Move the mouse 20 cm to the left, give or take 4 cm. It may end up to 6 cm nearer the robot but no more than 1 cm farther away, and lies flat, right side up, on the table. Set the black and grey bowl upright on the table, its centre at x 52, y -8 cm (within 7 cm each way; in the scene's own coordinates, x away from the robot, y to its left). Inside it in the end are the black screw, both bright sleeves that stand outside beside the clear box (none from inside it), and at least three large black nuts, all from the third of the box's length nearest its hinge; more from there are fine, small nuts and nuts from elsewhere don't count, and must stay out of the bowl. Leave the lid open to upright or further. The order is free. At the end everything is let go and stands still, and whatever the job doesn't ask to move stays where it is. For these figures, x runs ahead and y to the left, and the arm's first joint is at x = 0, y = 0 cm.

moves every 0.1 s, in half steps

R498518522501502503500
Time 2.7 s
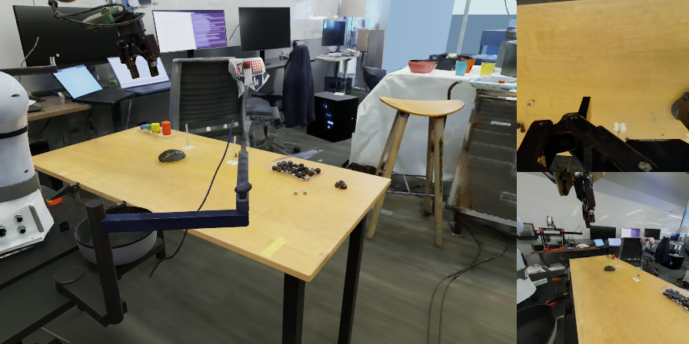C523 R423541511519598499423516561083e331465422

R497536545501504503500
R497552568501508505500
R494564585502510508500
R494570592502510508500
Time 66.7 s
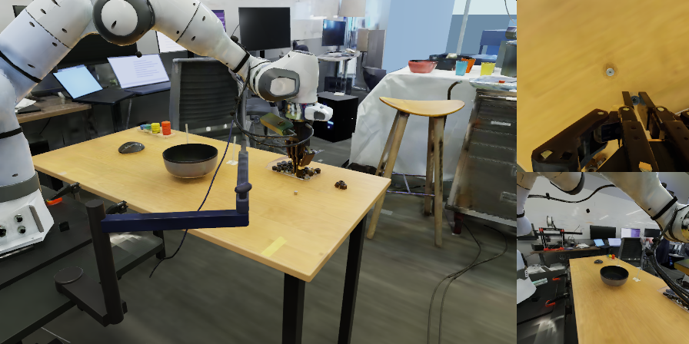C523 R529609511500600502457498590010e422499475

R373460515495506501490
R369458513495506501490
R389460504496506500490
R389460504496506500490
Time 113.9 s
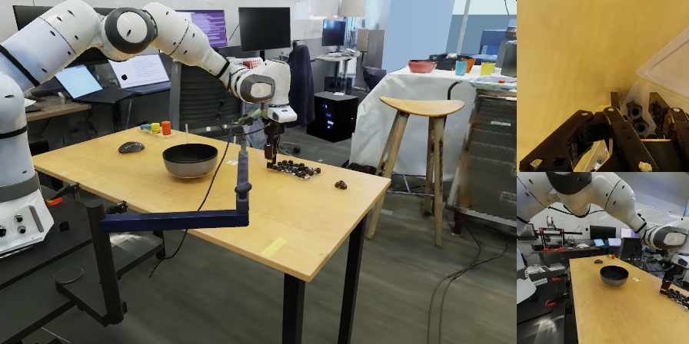C523 R511620553496600503526498596032e414511499

R507510500
R511508497
R513504498
R511502497
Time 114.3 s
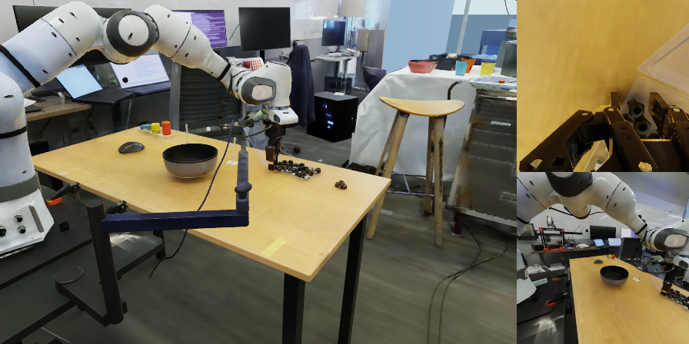C523 R513621552497600503527498596032e415513499

R507500500500500500467
R502498501500500500467
R499498502499498502470
R496500502499498502479
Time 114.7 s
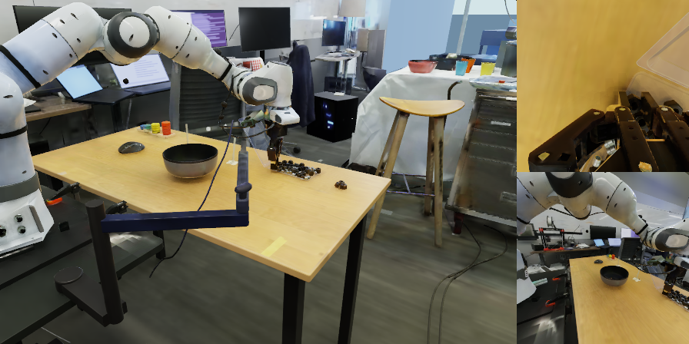C523 R514621553497600503527498596016e415514498

R495500501497498501484
R494500499497498501484
R494500499497498501484
R494500499
R494500499
R494500499
R494500499
R494500499
R494500499
R494500499
R494500499
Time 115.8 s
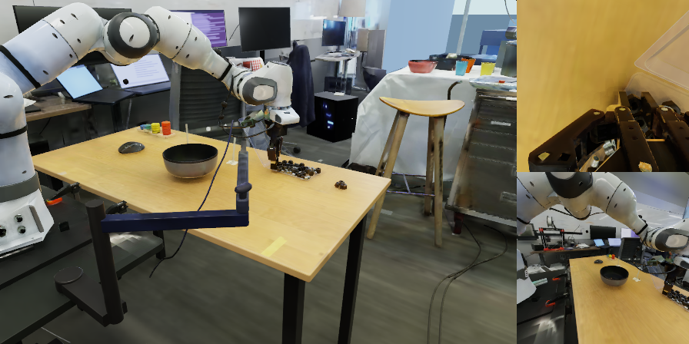C523 R514621553497600503527497596016e415514499

R495500497
R496500495
R499500495
R500500493
R500500493
R500500493
R500500493
R500500493
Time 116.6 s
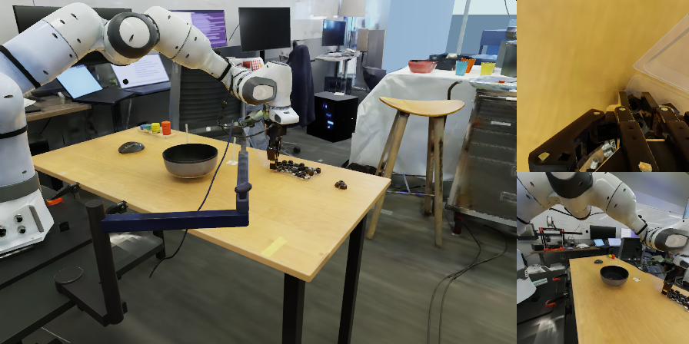C523 R513621553497600503526498597016e415514499

R500500493
R499500495
R500500496
R500500496
R500500496
R500500496
R500500496
R500500496
R500500496
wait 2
R499492497
R499486497
R499458497
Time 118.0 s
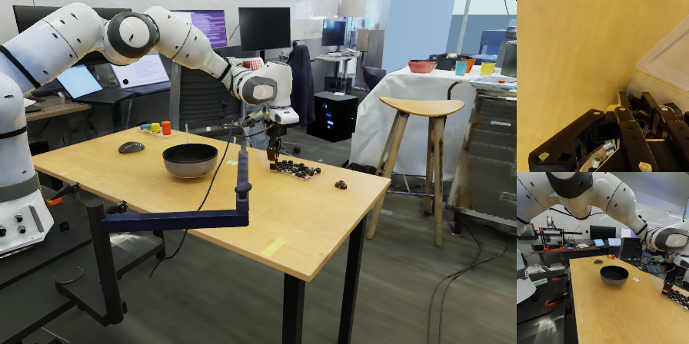C523 R513621552497600502526499597016e415513499

R500432500
R497386498
R494348499
R472354488
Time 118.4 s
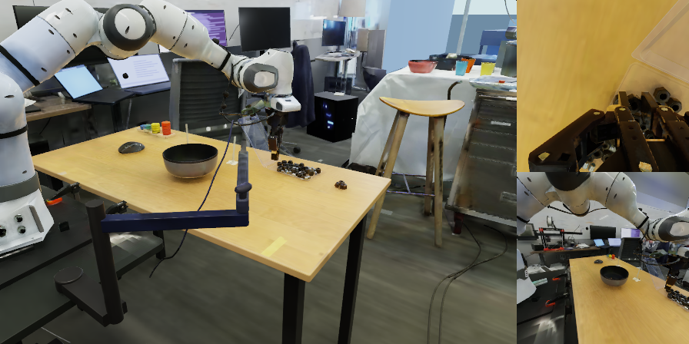C523 R514609552497600501525500597016e413508498

R448376478
R421424469
R398462465500500500490
R386484470
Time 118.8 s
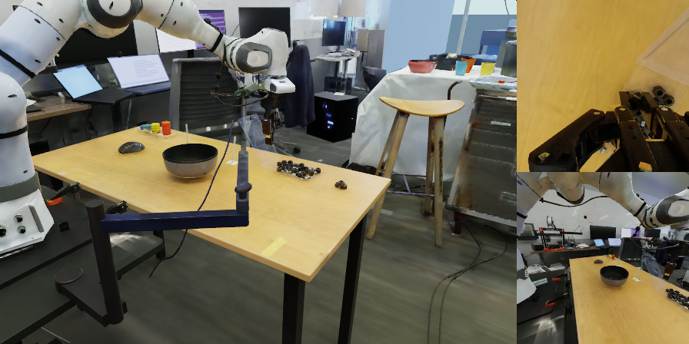C523 R507597548497600500525501597016e407495496

R380492475
R395492482
R395486485
R394484486505502496490
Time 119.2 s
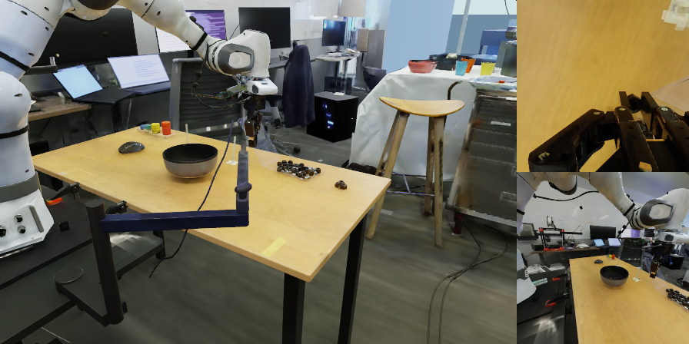C523 R494598546496600499524502597016e399485494

R396482487505502496490
R389482490503502495490
R387482494504502493490
R385482495506500494490
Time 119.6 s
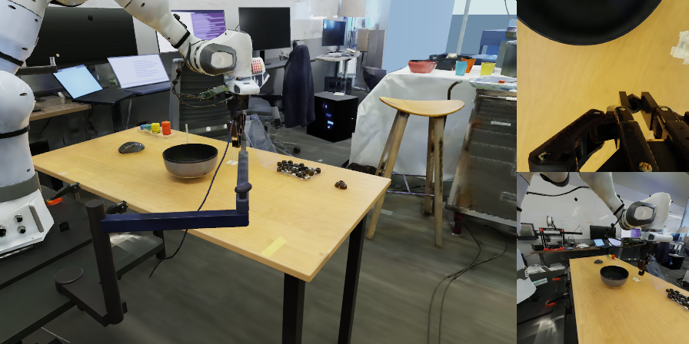C523 R480598545497600498524503597016e391478491

R407482496506500494490
R408480494506502494490
R408480494506502494490
R398482496506502494490
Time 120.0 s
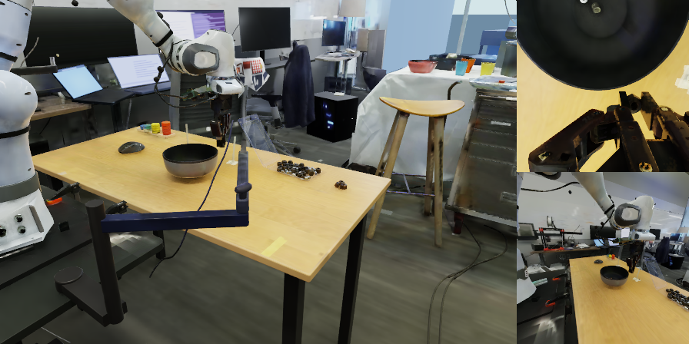C523 R467598544498600497524503597016e385472487

R413484498506502494490
R410492498508500495490
R410500498508500495490
R408508499506500494490
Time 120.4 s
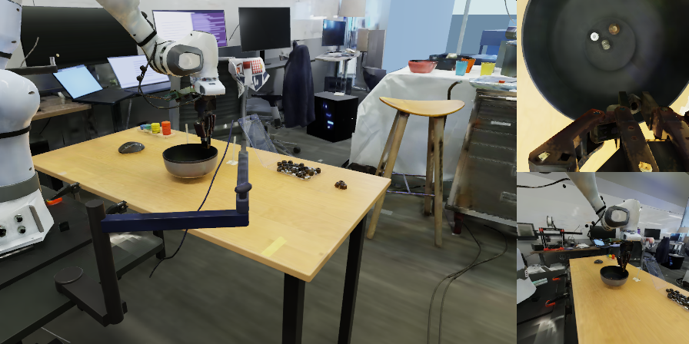C523 R455599544498600497523503597016e379468484

R423532501506502494490
R442548503508502495490
R465548505506502497490
R483548506506502497490
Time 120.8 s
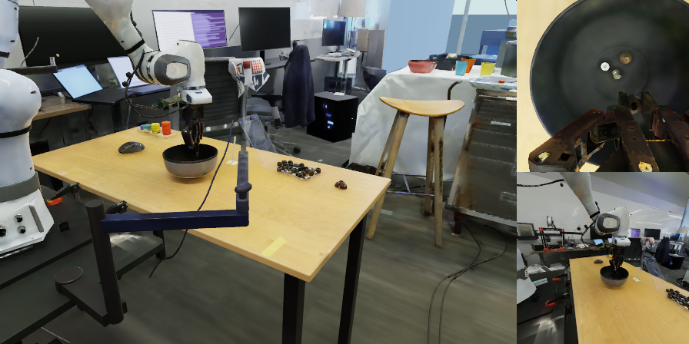C523 R447606542499600496522504597016e378467484

R495546513506504497490
R499542518508504498490
R500538519508504498490
R500526519508502498490
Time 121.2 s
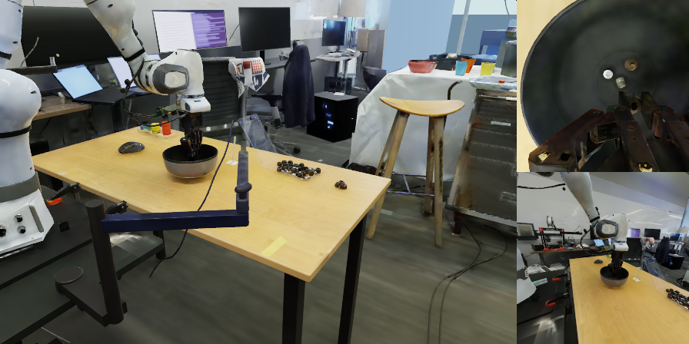C523 R446612542500600496523504597016e379469487

R502522520510502499490
R502518520510502499490
R503516518510502499490
R504518516510500499490
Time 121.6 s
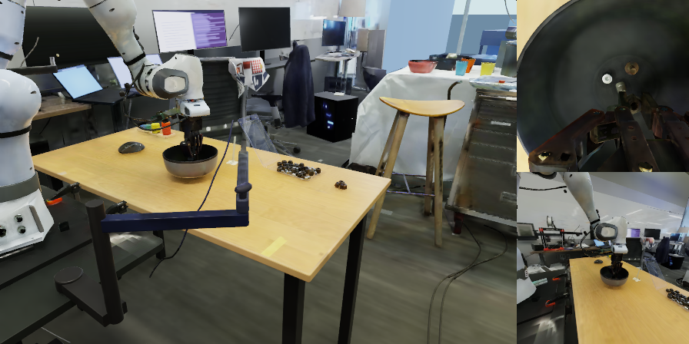C523 R446615542500600496524504597016e379471489

R504518516510500499490
R504516516510500499490
R504512516509500501517
R503506518509500501517
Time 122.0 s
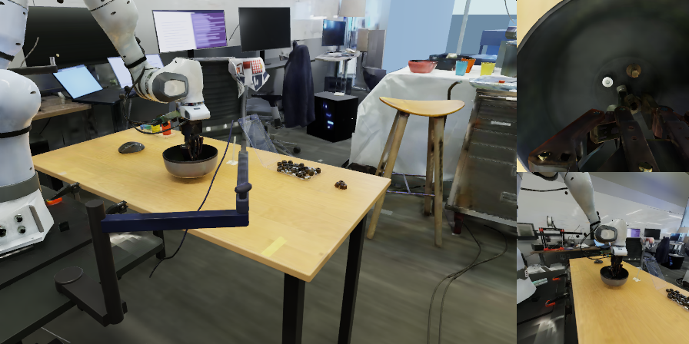C523 R446618541500600496524504597019e380472490

R505502519510500499517
R505498519510500499509
R505498519510500499500
R505498519510500499500
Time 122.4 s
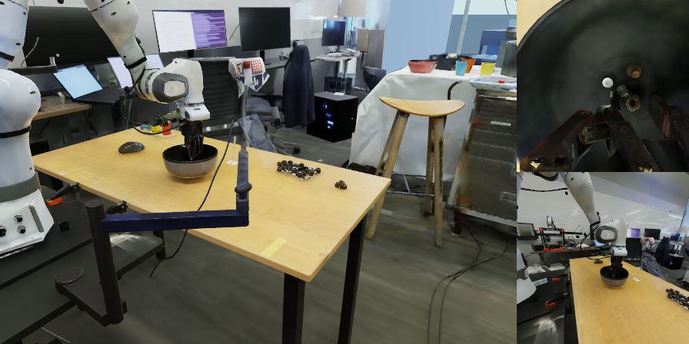C523 R446618542500600496524504597032e380472490

R505498519510500499500
R505498519510500499500
R503498518509500501500
R503498518509500501500
R504498514507498500500
R505498512505498499500
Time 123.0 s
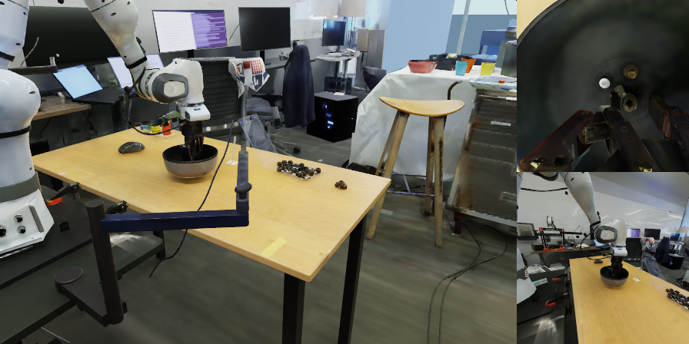C523 R446618542500600497524503597032e381472490

R505498512
R505498512
R503498511
R503498511
R503498511
R503498511
R503498511
R503498511
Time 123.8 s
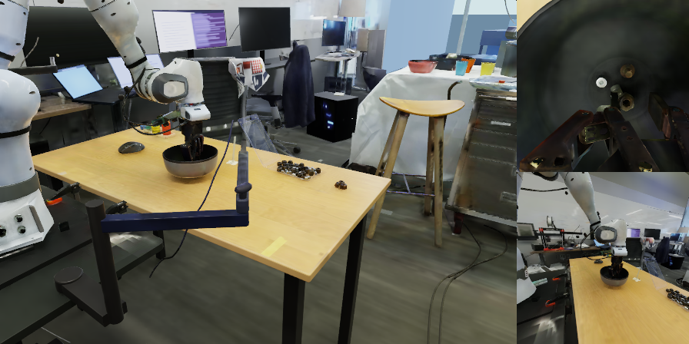C523 R446618543500600499524501597032e381472490

R501500505
hold
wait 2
R501472503
R501444503
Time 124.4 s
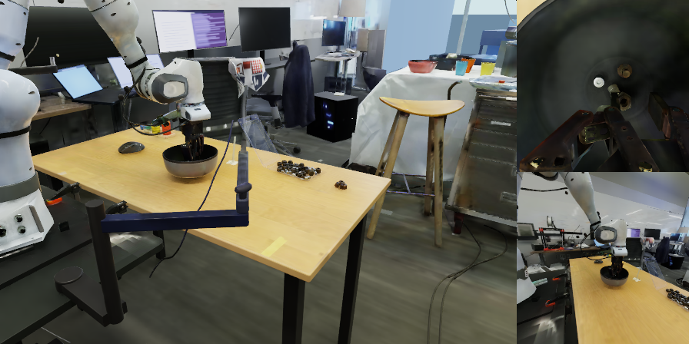C523 R446617544500600500523500597032e381471489

R513402501
R523366497
R546372492499502502500
R564394489
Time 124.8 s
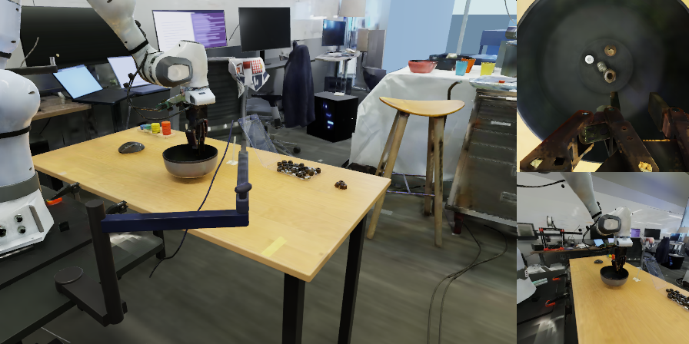C523 R451603546500600503524497597032e379468484

R575424486498504499500
R587460486
R595482489496502500500
R600496492
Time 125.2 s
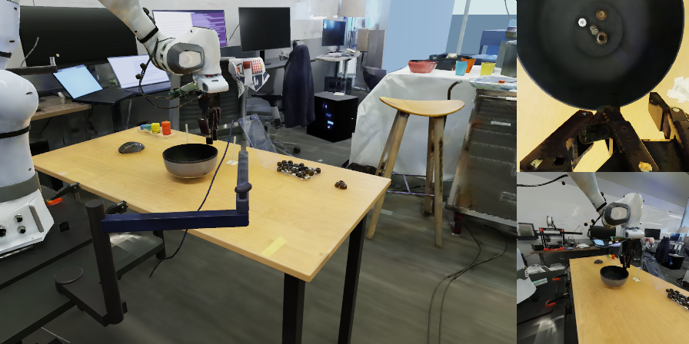C523 R463595545502600505525495597032e381467482

R576504496
R578508502496502500500
R582506507
R591504507497502501500
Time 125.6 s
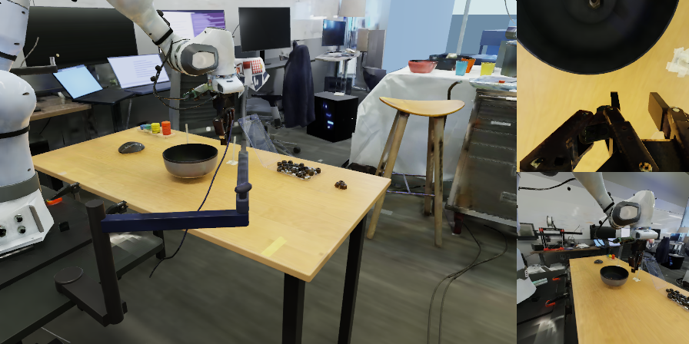C523 R475596544503600504526495596032e386471485

R573502506
R578502506
R583502509499502502500
R590500513
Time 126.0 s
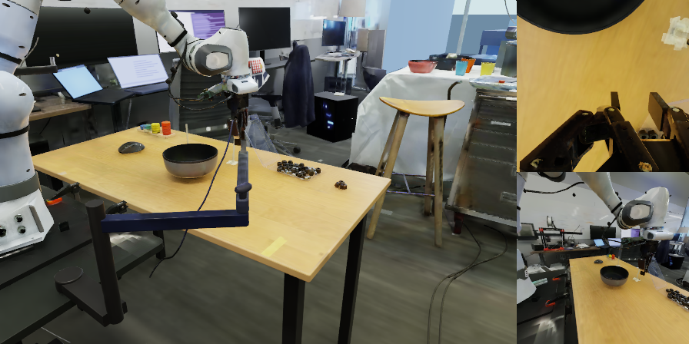C523 R486596545504600505527494596032e391476489

R598502519501502503500
R601502525501502503500
R588504529
R584504543500502500500
